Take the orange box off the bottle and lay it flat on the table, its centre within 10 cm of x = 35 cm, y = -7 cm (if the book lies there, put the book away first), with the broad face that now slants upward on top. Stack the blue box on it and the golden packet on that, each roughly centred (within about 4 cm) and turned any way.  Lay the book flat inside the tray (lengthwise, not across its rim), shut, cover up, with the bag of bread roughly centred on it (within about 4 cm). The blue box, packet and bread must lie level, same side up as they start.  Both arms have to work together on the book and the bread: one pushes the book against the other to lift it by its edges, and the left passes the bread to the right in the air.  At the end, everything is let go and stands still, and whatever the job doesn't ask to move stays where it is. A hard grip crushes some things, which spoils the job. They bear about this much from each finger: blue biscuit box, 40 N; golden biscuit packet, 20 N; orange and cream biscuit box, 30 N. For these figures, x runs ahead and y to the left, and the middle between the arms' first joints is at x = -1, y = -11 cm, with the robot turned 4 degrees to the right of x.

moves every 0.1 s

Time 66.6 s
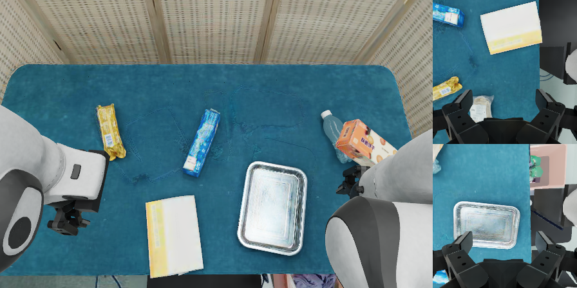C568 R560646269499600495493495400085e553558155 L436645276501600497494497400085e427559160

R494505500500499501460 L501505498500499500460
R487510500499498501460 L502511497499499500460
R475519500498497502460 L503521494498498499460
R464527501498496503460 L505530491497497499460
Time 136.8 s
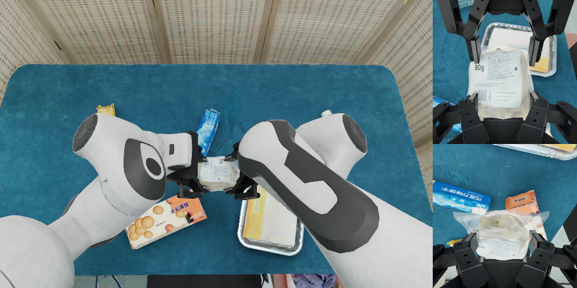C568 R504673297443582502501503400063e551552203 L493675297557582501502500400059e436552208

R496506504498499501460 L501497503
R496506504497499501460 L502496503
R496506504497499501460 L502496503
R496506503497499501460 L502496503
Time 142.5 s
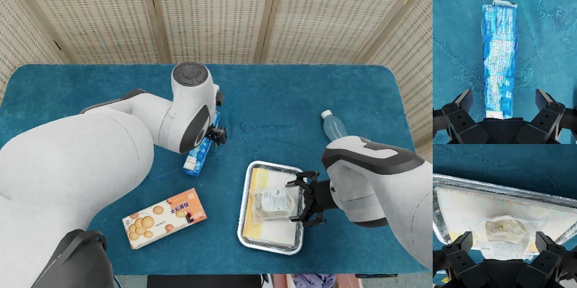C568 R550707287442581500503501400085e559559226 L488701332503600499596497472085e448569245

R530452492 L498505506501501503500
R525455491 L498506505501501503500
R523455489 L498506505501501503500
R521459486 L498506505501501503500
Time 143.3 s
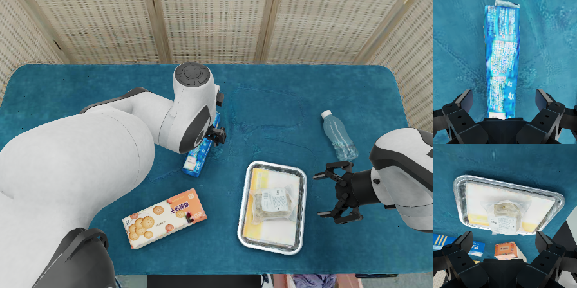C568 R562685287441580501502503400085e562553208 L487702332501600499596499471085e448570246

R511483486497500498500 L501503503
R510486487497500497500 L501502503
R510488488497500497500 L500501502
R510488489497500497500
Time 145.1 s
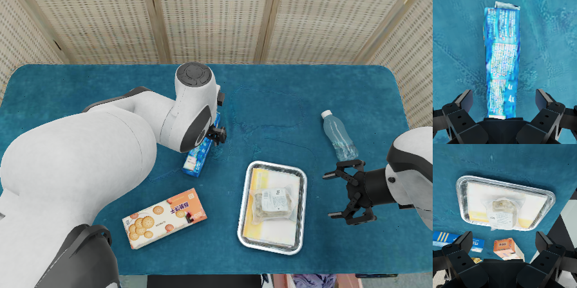C568 R566679285441581500502502400085e562552203 L488702333500600500596500471085e449571246

R504497491
R502497493
R500499494
R499501495
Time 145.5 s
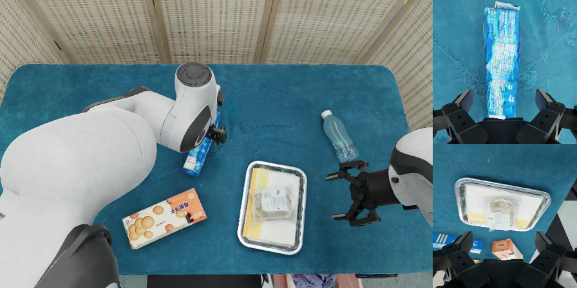C568 R567678284443582499502500400085e562552201 L488702333500600500596500471085e449571246

R499502496
R499503497
R499503497
R499503497
R499503497
R499503497
R499503497
R499502498
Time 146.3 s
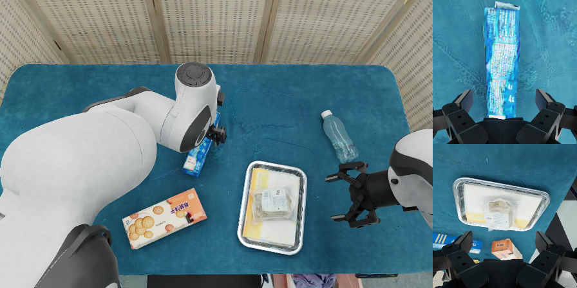C568 R567678283442582499502500400085e562551200 L488702333500600500596500471085e449571246

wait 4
L500501501
L500502502
L500506505500502500500
L500509508500503500500
L501515510500504500500
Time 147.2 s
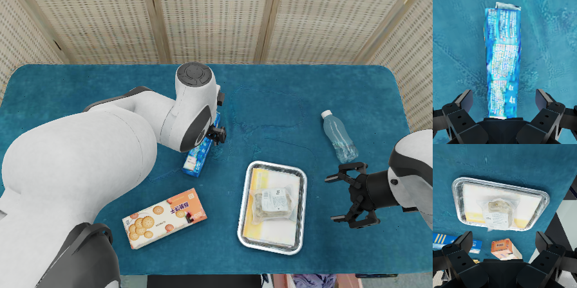C568 R567678283442582499502500400085e562551200 L487703333500600500596500470085e449571247

L501521510500504500500
L501526508500504499500
L501530507500503499500
L501529506501503499500
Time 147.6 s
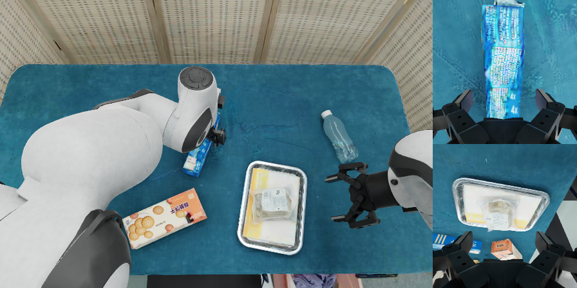C568 R567678283443582499502500400085e562551200 L487710334499600499595501470085e450575251

L501526506501503499500
L501520506501503499500
L502514505501503499500
L502509505501503499500
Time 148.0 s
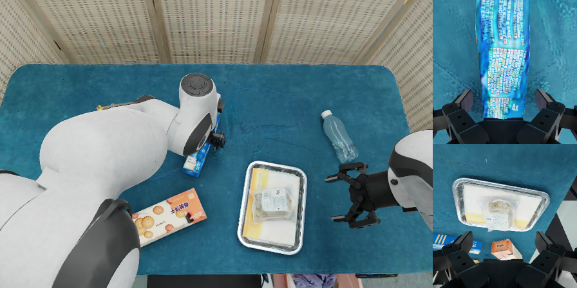C568 R567678283443582499502500400085e562551200 L487716335499600498595501470085e451578254

L502505505501503499500
L501503505501503499464
L501502505501503499464
L500502504501503499466
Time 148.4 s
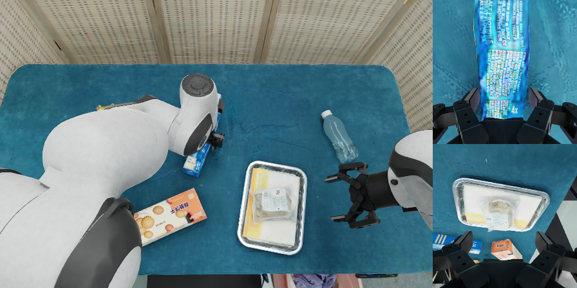C568 R567678283443582499502500400085e562551200 L488716335499600499595501470061e451579254

L500502504501503499481
L500502504501503499495
L500503503501503499500
L500503503501503499500
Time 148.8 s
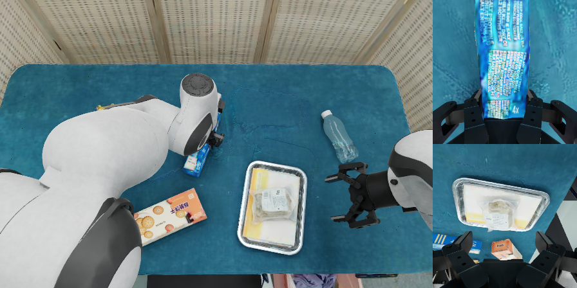C568 R567678283443582499502500400085e562551200 L488716335499600499595501469049e451579254

L500503503
L500503503
L500503503
L500503502
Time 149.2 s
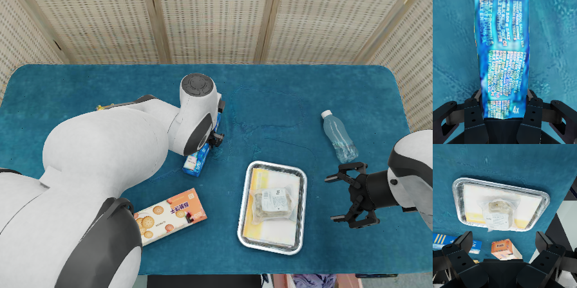C568 R567678283443582499502500400085e562551200 L488716335499600499595501467049e451579254

L500503502
L500502501
L500502500
L500502500
L500502500
L500499500
L500496500
L500484499
L499472497
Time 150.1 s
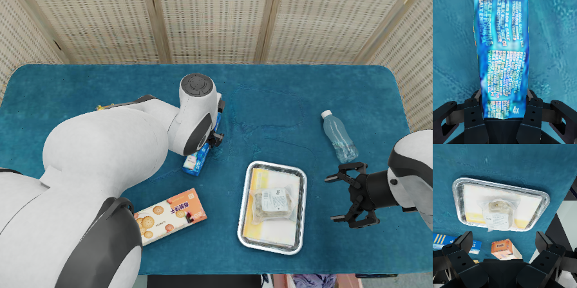C568 R567678283443582499502500400085e562551200 L488716336499600500594501467049e451578254

L497455493
L495439487
L489435472498505500500
L483437457498509500500
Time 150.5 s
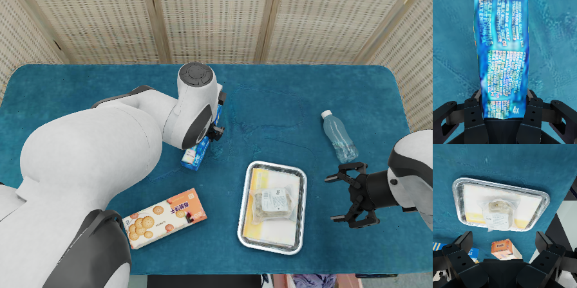C568 R567678283443582499502500400085e562551200 L487705337499600502593501464049e449573249

L478451444498514500500
L475464436497516499500
L475474437497516499500
L475479438498516499500
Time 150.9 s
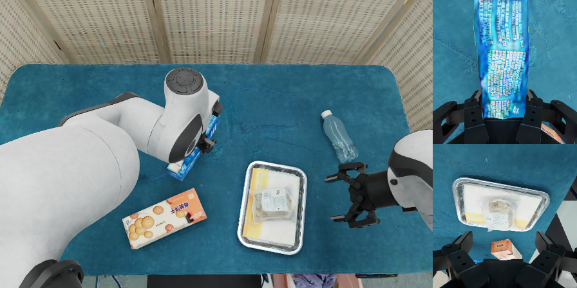C568 R567678283443582499502500400085e562551200 L482696324498600500585502448049e445563237

L477481440499517498500
L479482444499516498500
L479484443499516498500
L478486442500516498500
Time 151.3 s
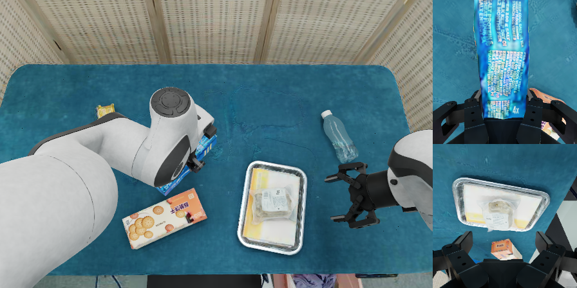C568 R567678283443582499502500400085e562551200 L476694311498600500574501433049e441558228

L479487444500516498500
L478489443500516498500
L478489442500516498500
L479490445500515497500
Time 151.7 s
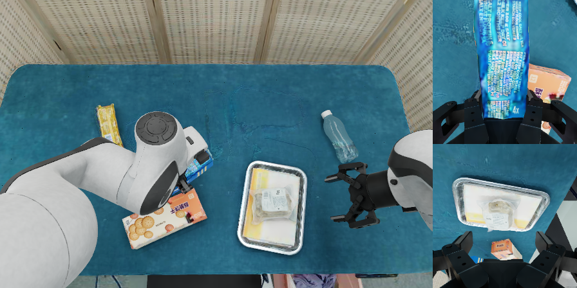C568 R567678283443582499502500400085e562551200 L471694298498600499559501420049e438554219

L478492444500515498500
L478493447500514498500
L480494451501512498500
L483497458501508498500
